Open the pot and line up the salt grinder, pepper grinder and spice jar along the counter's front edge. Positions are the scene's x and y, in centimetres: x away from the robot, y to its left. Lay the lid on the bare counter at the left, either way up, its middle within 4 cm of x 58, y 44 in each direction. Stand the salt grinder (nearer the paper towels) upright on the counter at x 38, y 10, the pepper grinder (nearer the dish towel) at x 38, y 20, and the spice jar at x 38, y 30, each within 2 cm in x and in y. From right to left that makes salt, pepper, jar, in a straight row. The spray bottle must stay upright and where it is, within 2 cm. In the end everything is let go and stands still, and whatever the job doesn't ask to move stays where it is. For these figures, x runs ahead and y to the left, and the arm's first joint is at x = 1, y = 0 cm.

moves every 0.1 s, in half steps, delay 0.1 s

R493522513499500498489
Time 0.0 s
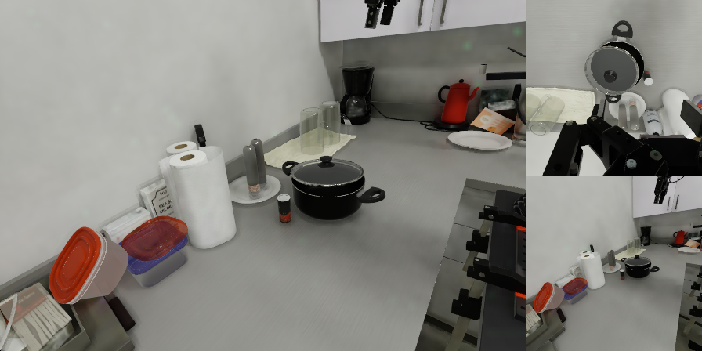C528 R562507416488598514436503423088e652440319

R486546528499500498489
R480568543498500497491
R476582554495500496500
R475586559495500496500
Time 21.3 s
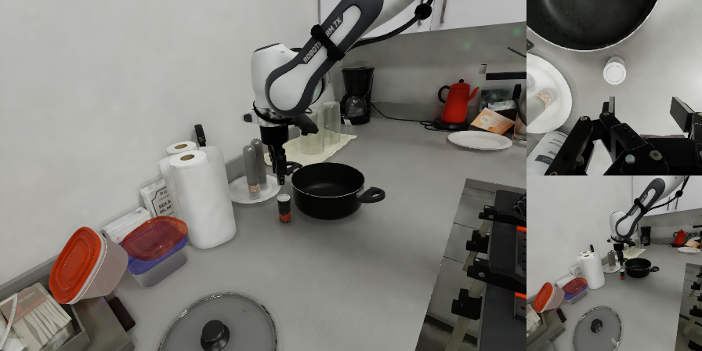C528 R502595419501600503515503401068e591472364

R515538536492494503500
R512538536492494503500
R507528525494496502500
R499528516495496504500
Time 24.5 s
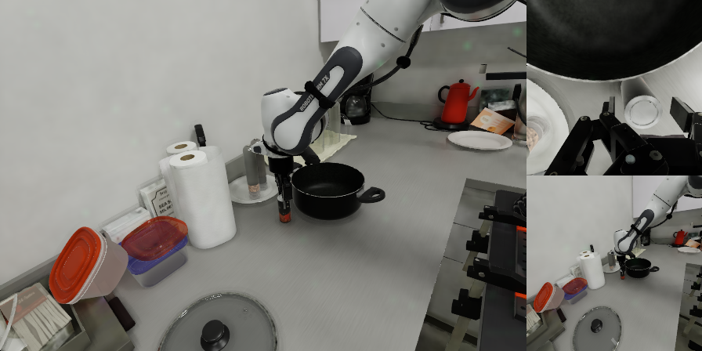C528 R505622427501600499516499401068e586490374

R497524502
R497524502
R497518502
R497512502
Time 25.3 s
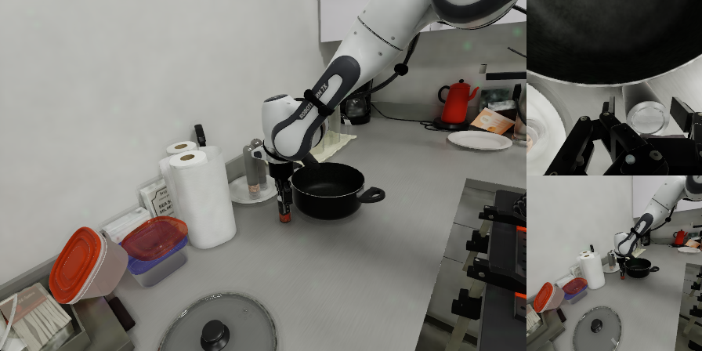C528 R504626427500600500518500402068e585493374

hold
hold
hold
hold
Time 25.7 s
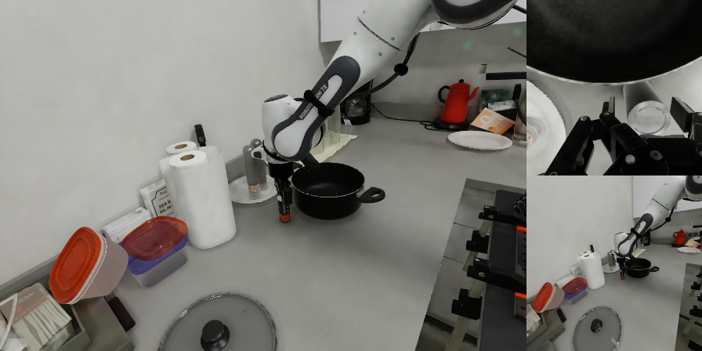C528 R504626427500600500519500402068e585493374

R500500497500502500460
R499500498500502500460
R500500497500502500460
R500500497500502500460
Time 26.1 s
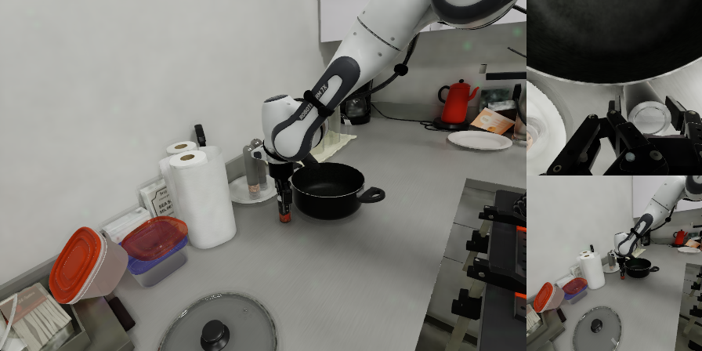C528 R504626427500600500519500402052e585493374

R500500497498502501460
R502500499498502501460
R502500499498502501460
R502500499500502500460
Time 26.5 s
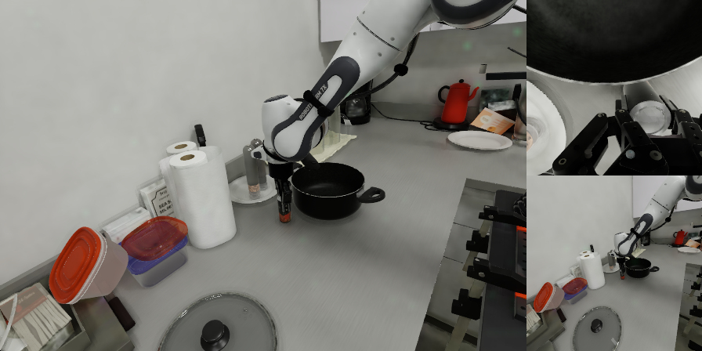C528 R504626427500600500519500402042e585493374

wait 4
R496472491
R491444484
R490410457
R492382433
R511394406498506497490
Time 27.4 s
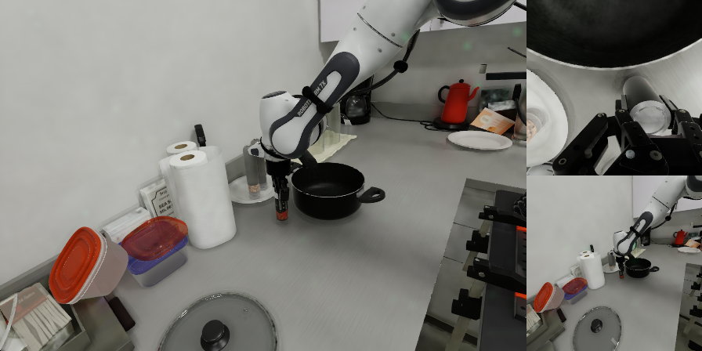C528 R501622426498600501519502402042e585491372

R529418387495508494490
R546444379495510494490
R547464404495510494490
R547472406498516497490
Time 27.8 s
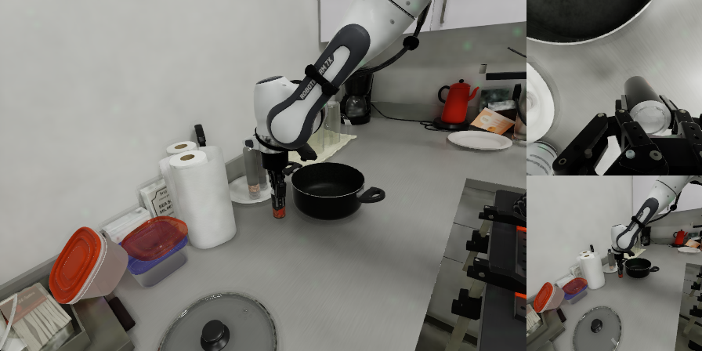C528 R500612414499600501517501402042e586480366

R545476408497524500490
R543476399499528498490
R538476415499524498490
R539474412499526498490
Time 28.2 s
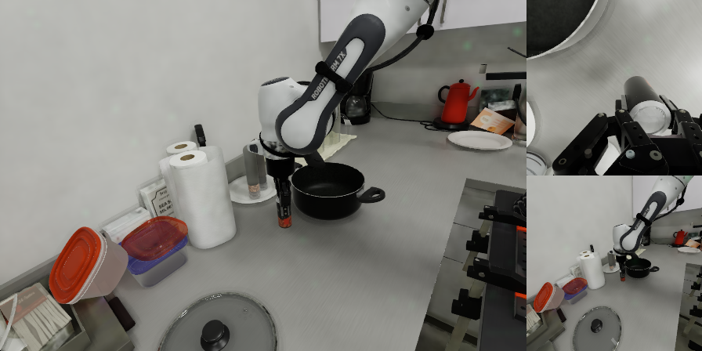C528 R503612401500600500508500400042e587474361

R540474411500530500490
R543476404502534499490
R540476427502526499490
R539476422502528499490
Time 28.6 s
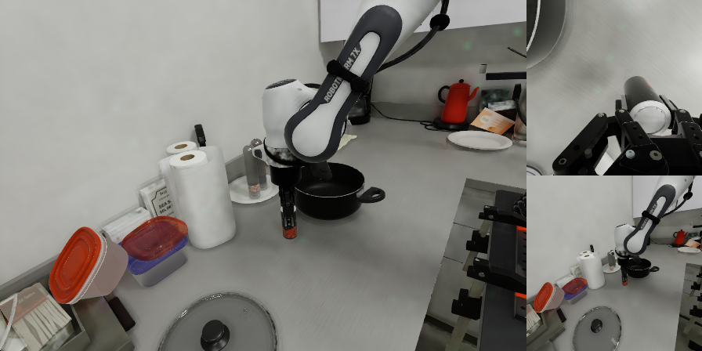C528 R506612389500600499495499400042e588470356

R541476418502532499490
R540476414502536499490
R541476403502538499490
R543476399500540500490
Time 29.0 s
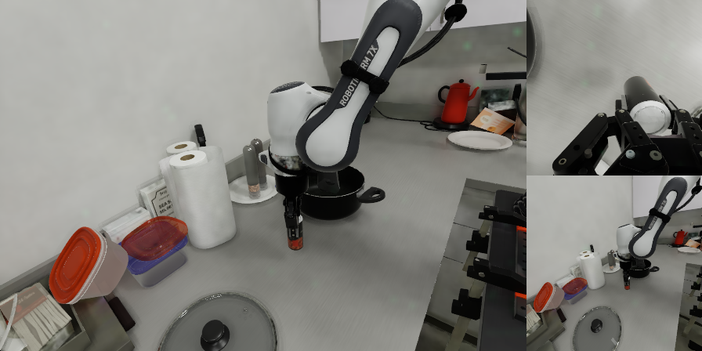C528 R509611379500600500480500402042e588466351

R543476402500538500490
R546476402500538500490
R546476402502538499490
R545476400502538499490
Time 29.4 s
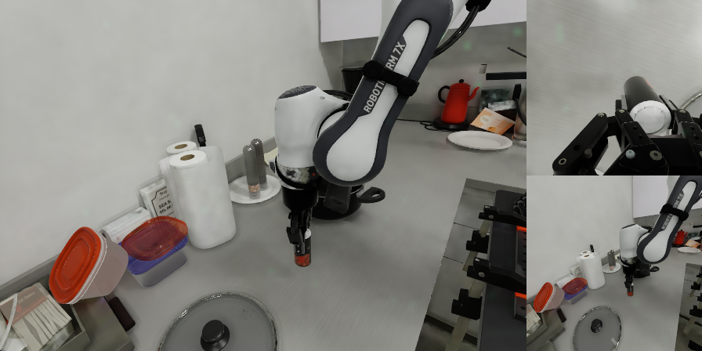C528 R511611365500600500462499407042e589463344

R538476425502528499490
R538478425500526500490
R540480424500526500490
R542484413499530498490
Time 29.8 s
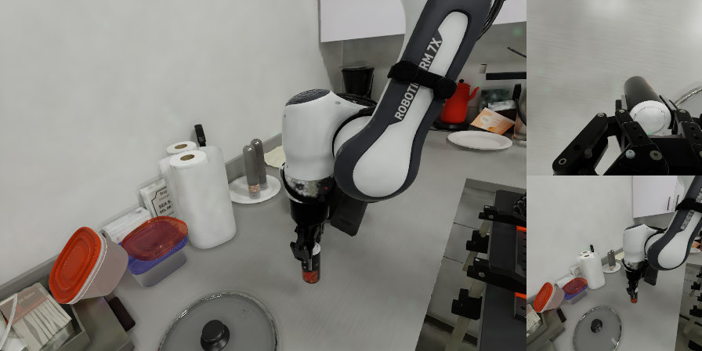C528 R514611353500600500449500414042e590460337

R537484426499522498490
R538488421500518500490
R538492421500514500490
R540498411500514500490
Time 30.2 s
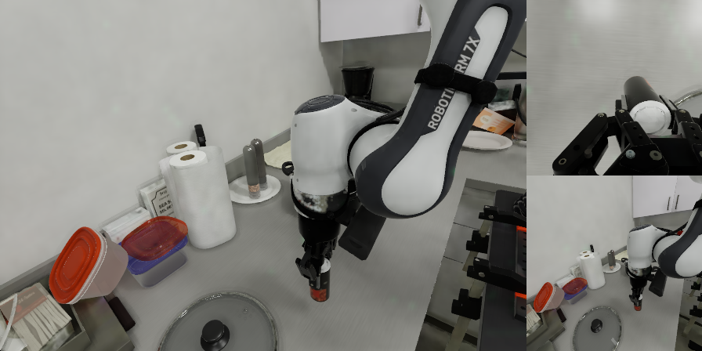C528 R517612341500600500440500420042e590459333

R535494428502510499490
R535510433502506499490
R532522443
R531532448
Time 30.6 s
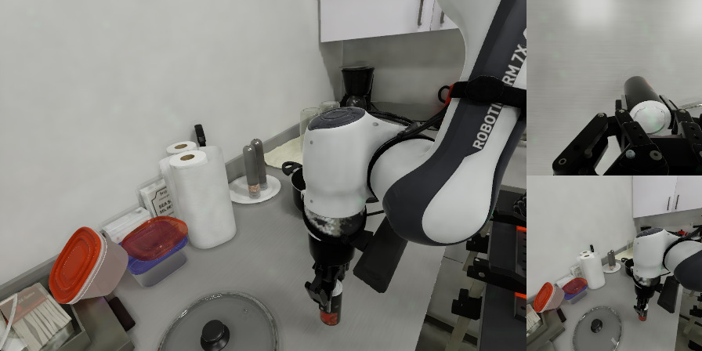C528 R520614330500600500437500422042e590459328

R528540454
R520532467
R515530481
R511528491
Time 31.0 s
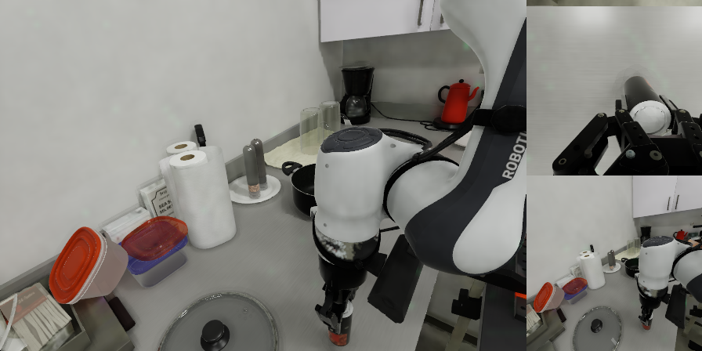C528 R523619324500600500437500422042e587461325

R508526497
R506524495
R504522495
R501520492
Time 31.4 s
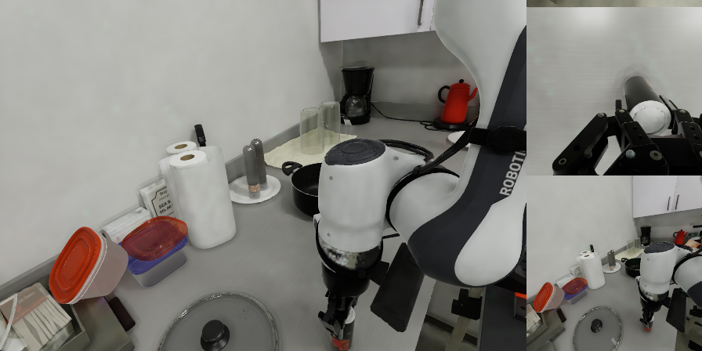C528 R524623324500600500437500423042e585463325

R501520492
R501520492
R501516492
R501510492
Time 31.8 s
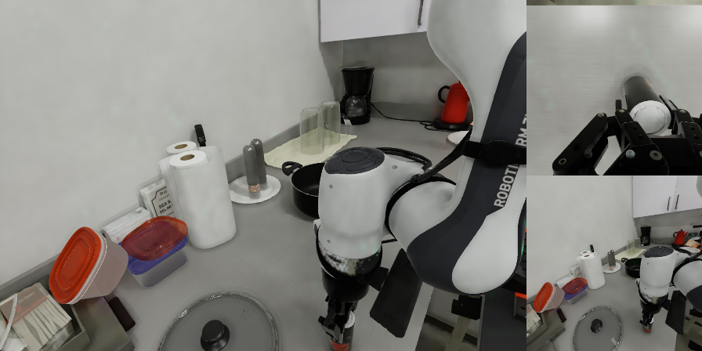C528 R524626324499600500437500423042e583465325

R501504492
R504504492
R504504492
R504504492
R504504492
R504504492
R504504492
R505504494
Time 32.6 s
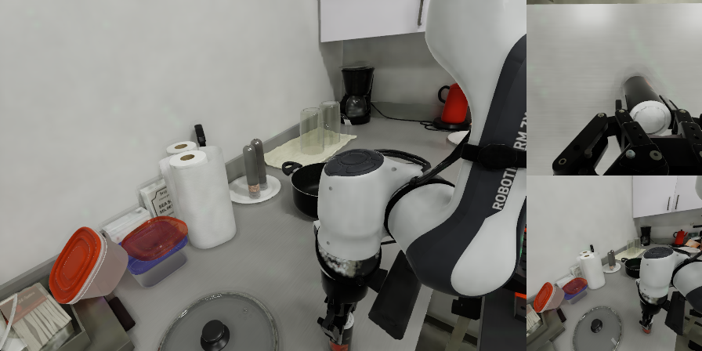C528 R523626324499600500436500423042e583466325

R505504494
R505504496
R505504496
R506504498
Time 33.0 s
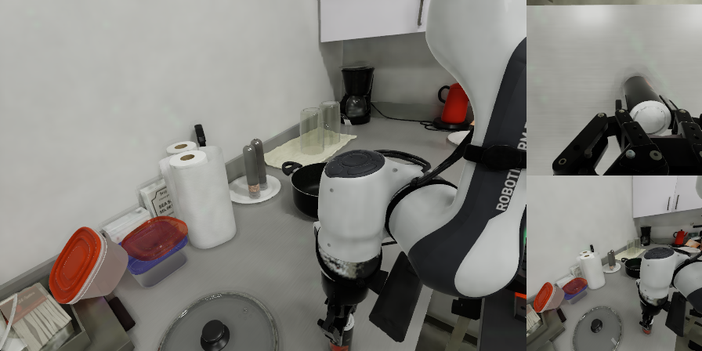C528 R523626324499600500436500423042e583466324

R506500498499500498524
R506496498499500498524
R506496498499500498524
R506494498499500498517
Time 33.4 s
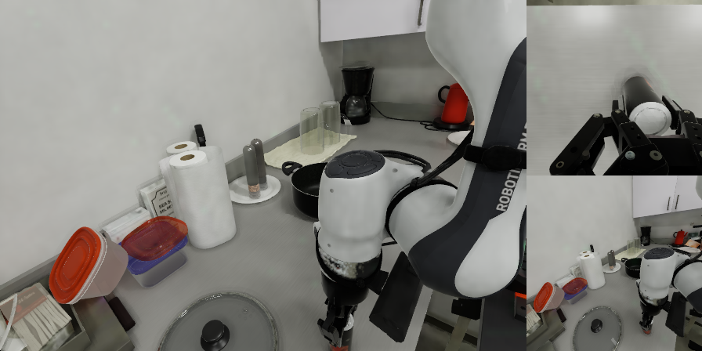C528 R523626324499600500436500423053e583466324

R503462498499500498509
R503432498
R502384503
R507344510
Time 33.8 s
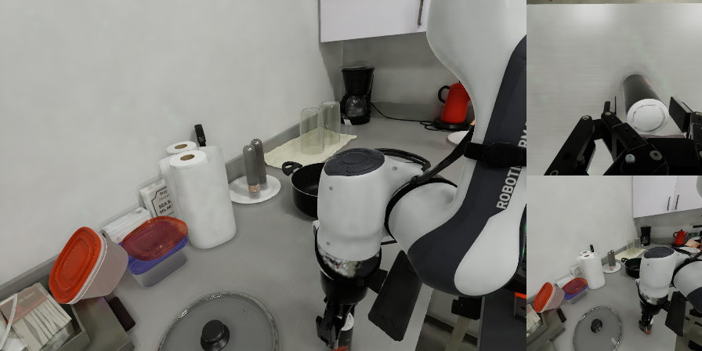C528 R522624324499600500436500423066e584464325

R505328536502504499500
R515364536
R518374559506508501500
R517406575507508500500
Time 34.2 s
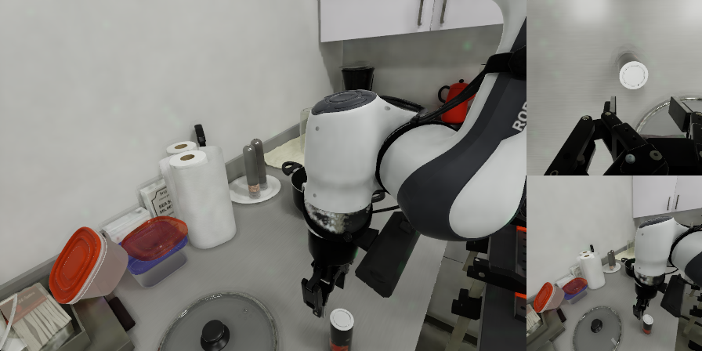C528 R518605327497600501435499424066e595454326

R510422586510510500500
R505432589510512500500
R508448570507510500500
R502456569508510501500
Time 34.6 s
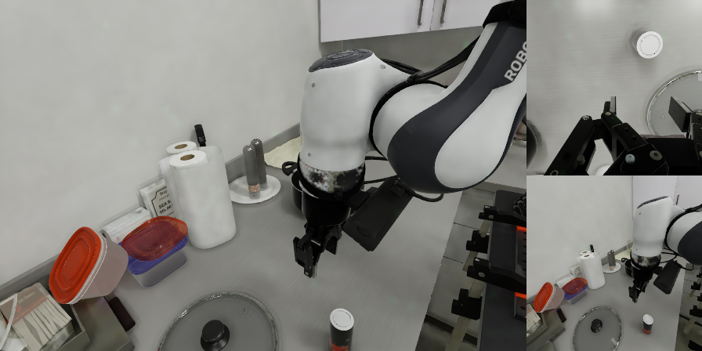C528 R516596339495600506431501428066e602450327

R497460575510512503500
R491460587511514501500
R495464572508510501500
R492466574510512503500
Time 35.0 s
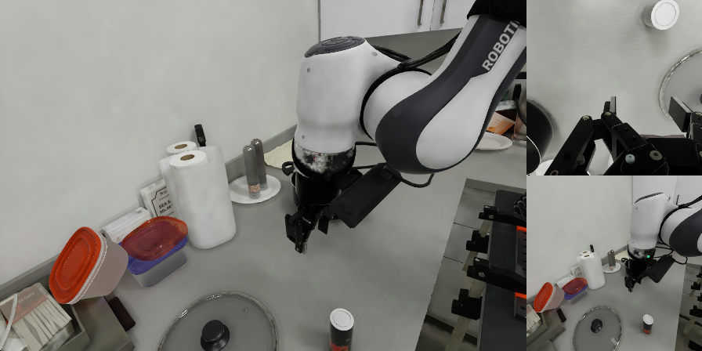C528 R514592349492599512427502432066e603450329

R490468579510512503500
R485468589512514503500
R489472574510512503500
R486476577510512503500
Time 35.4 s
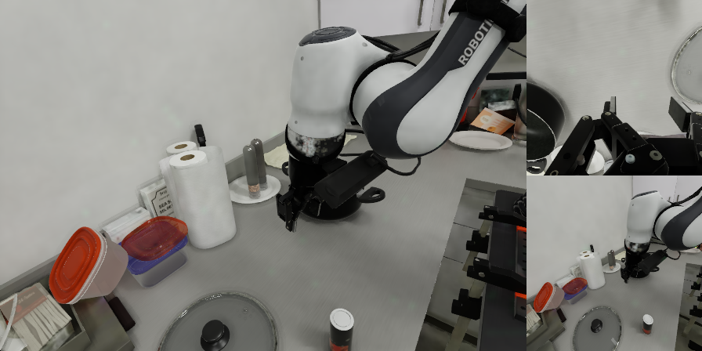C528 R511588361490598517422503437066e603450330

R484478581511514504500
R478478590514516505500
R483484576511512501500
R481484577511512504500
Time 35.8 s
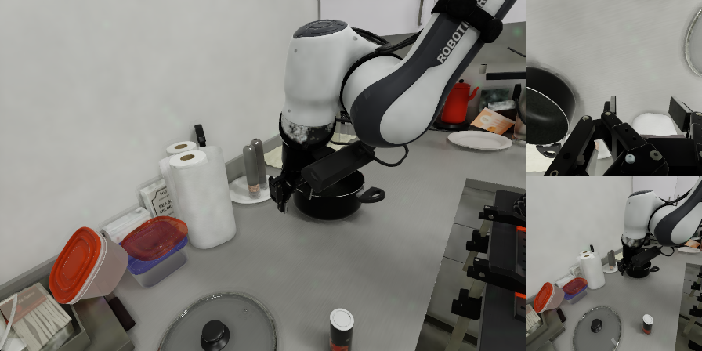C528 R508585372488596524418504443066e602450332

R478484580511514504500
R474480591515516506500
R480484576511512504500
R477484578512512506500
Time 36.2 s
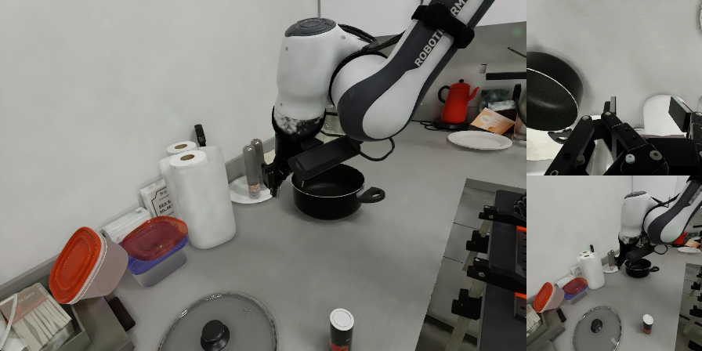C528 R505582383487594530414504449066e600452333

R475484579512514506500
R471480590513516507500
R476484574512512506500
R474486578512512506500
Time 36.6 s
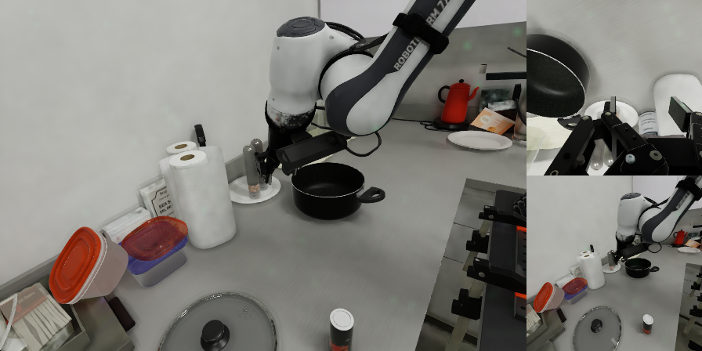C528 R501580394487592537410504456066e597454334

R474486581512512506500
R469482592513512507500
R474486575510510507500
R474486581510510507500
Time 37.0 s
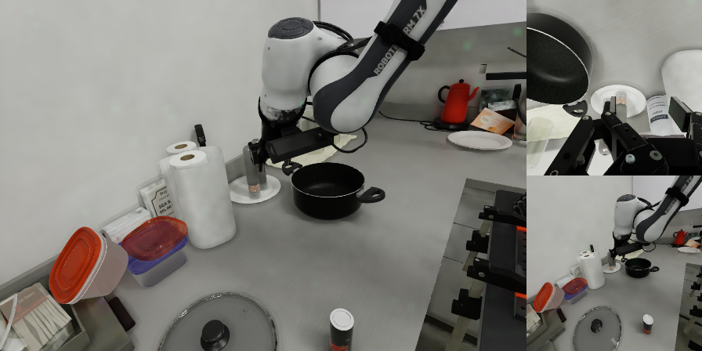C528 R498577405486589543407504463066e594457335

R473488583509510506500
R470486596512512506500
R476490581509510506500
R477492585509510506500
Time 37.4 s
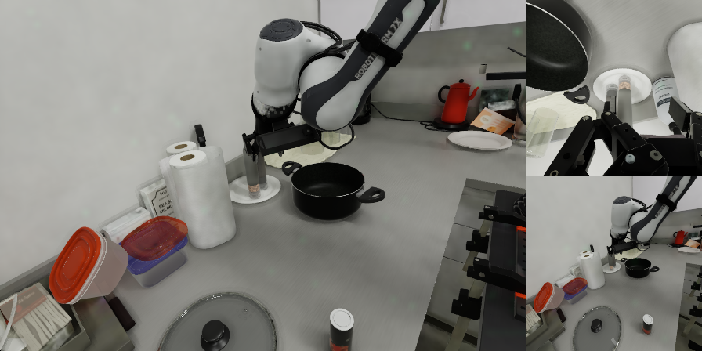C528 R494575416486586548405502468066e590460337

R474494588508510504500
R470494599509510506500
R476496584506510505500
R476500587505508504500
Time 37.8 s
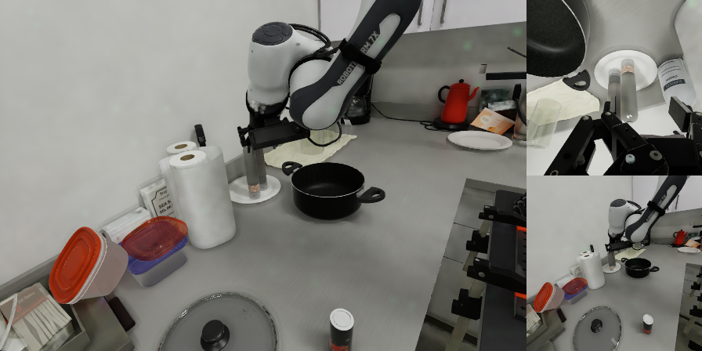C528 R491573428486583553404501472066e586464339

R475504589502508503500
R471504597501506502500
R478506583
R478516583
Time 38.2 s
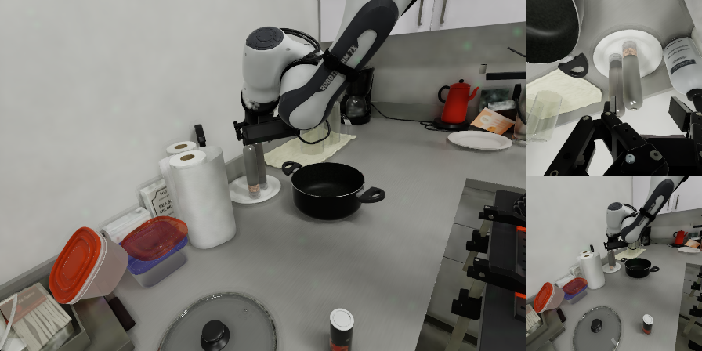C528 R487573440486581557403500476066e582470343

R478524580
R480526579495500496500
R483526573495500496500
R488520557495500496500
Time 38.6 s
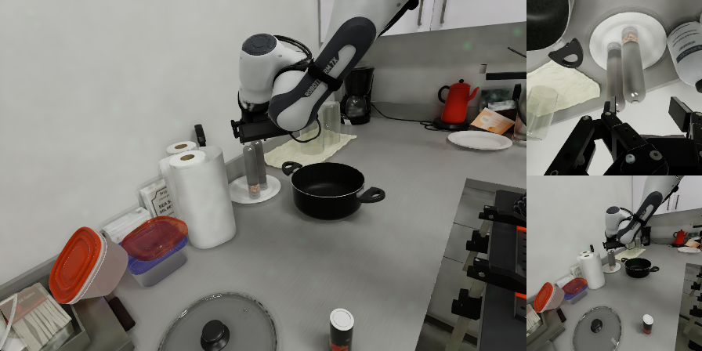C528 R484575450485580558403499476066e579477349

R491522544494500495500
R493522533494500495500
R496524528492500496500
R499522526492500496500
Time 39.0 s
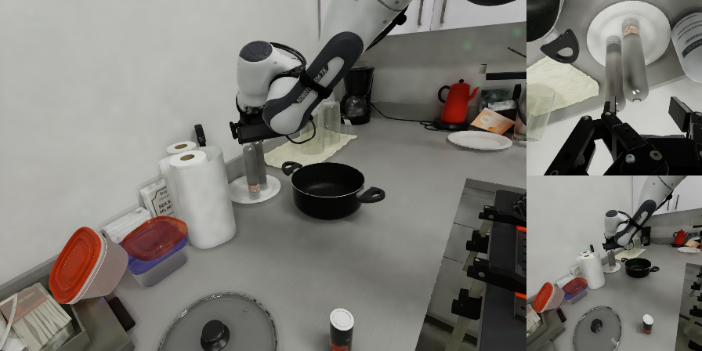C528 R482578456485580558403499476066e577483353

R502522526492500496500
R504518525492500496500
R504518525494500495500
R504518522494500495500
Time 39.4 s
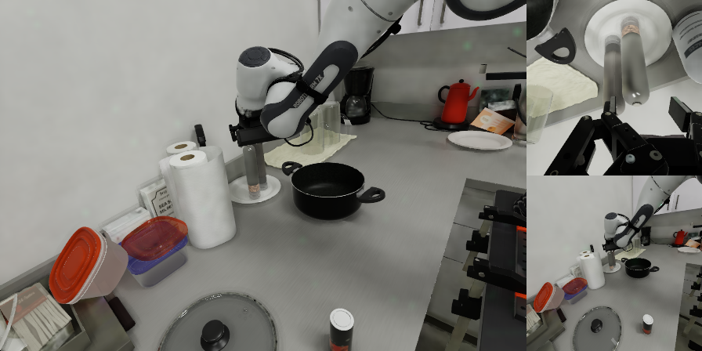C528 R481580458485580558403499476066e576486355

R505514519492500496500
R507510515492500496500
R507506512492500496500
R510504510492500496500
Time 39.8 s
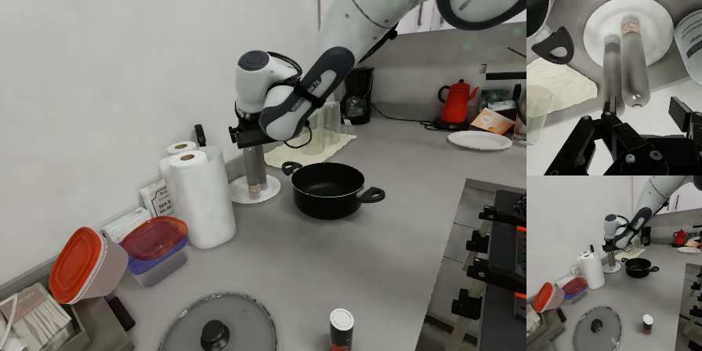C528 R480582460485580558403499476066e575488356

R510504510492500496500
R512504509492500496500
R512504509492500496500
R512504509492500496500
R512504509492500496500
R512504509492500496500
R509502508493500498500
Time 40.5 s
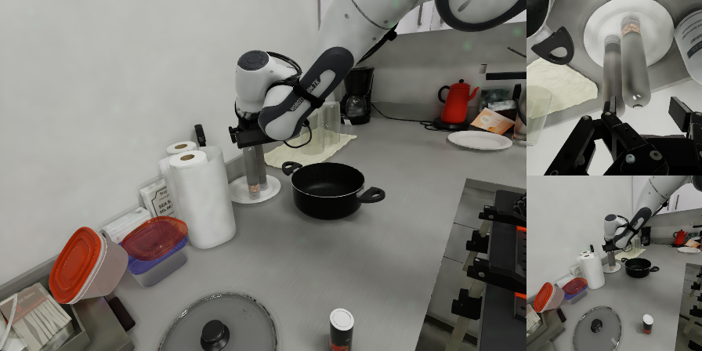C528 R480582460486581557403499477066e576489357

R506500505
hold
hold
R501500494
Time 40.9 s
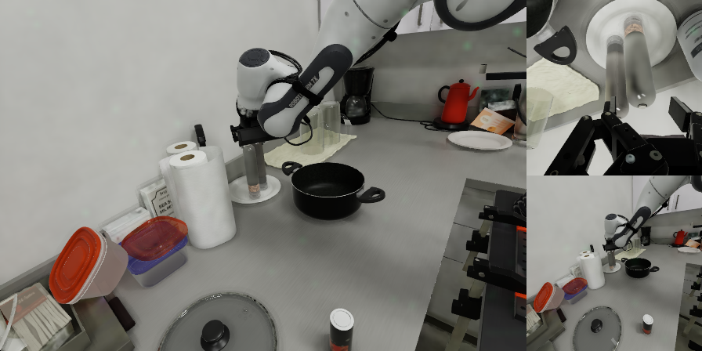C528 R481582461486582556403499477066e576489358

R502500496
hold
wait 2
R496514508
R492530519
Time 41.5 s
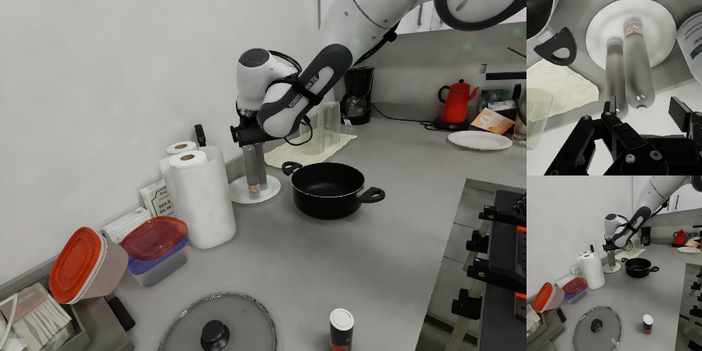C528 R481583461486582555403500477066e576489358

R487546530
R482554536
R481554537
R480548533
